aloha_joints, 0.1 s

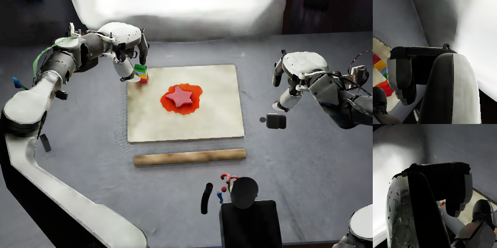R joints -39 -52 48 71 36 -104, 434 -172 90, 9 74 -67, -99 14 1, 45, tips 43 107 70, 44 38 76, 27 74 5, 42 71 -8, 54 69 -23. L joints 33 -77 110 74 -31 -32, 545 174 67, -22 -31 -93, 93 -35 -11, 38, tips 2 -100 81, 1 -36 81, 20 -69 19, 39 -66 14, 58 -65 9. Camera -102 93 1013, 45 -3 -89, -7 -100 0
[0.584, -1.339, 1.915, 1.285, -0.534, -0.563, 0.39, 0.002, -0.100, 0.081, 0.001, -0.036, 0.081, 0.020, -0.069, 0.019, 0.039, -0.066, 0.014, 0.058, -0.065, 0.009, -0.685, -0.908, 0.846, 1.237, 0.629, -1.815, 0.48, 0.043, 0.107, 0.070, 0.044, 0.038, 0.076, 0.027, 0.074, 0.005, 0.042, 0.071, -0.008, 0.054, 0.069, -0.023]

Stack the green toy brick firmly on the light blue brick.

[0.511, -1.245, 1.816, 1.401, -0.518, -0.661, 0.47, 0.002, -0.100, 0.081, 0.001, -0.036, 0.081, 0.020, -0.069, 0.019, 0.039, -0.066, 0.014, 0.058, -0.065, 0.009, -0.685, -0.908, 0.846, 1.237, 0.629, -1.815, 0.52, 0.043, 0.107, 0.070, 0.044, 0.038, 0.076, 0.027, 0.074, 0.005, 0.042, 0.071, -0.008, 0.054, 0.069, -0.023]
